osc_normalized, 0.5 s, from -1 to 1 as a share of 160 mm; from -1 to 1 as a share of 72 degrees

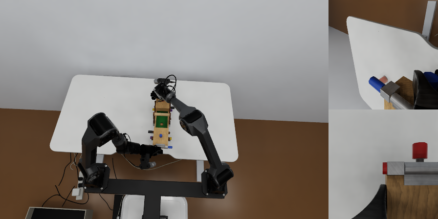R 484 -15 169, 39 0 -92, -1 -100 0, 84. L 137 -13 149, 13 -70 -70, 1 71 -71, 17. Camera -146 -27 1200, 47 0 -89, 5 -100 2

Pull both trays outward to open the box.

[0.066, -0.003, -0.047, 0.000, 0.000, 0.000, 0.14, -0.075, 0.006, -0.049, 0.000, 0.000, 0.000, 1.00]
